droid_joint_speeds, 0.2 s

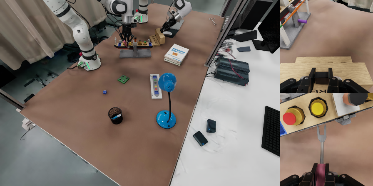R joints 46 -22 3 -154 -16 121 -45, 263 -310 188, 7 -30 -95, 97 24 -1, 18. L joints 20 40 -47 -110 -18 114 126, 409 176 122, -61 -49 -63, -63 78 1, 27. Camera 856 -1152 849, -28 52 -81, 88 47 -1

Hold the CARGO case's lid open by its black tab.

[0.00, -0.01, -0.01, -0.01, 0.00, 0.00, 0.00, 1.00, 0.00, 0.00, 0.00, 0.00, 0.00, 0.00, 0.00, 1.00]
